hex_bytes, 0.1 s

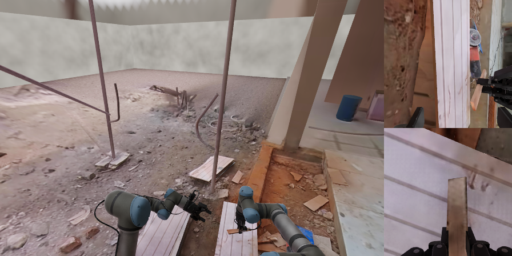R 299 1071 874, -1 100 0, 12 0 -99, 22. L 108 1058 959, 88 42 -23, 40 -91 -13, 87. Camera 1238, 0 40 92, 100 0 0

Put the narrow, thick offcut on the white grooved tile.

7DA803856800800800FED800800800800800800000
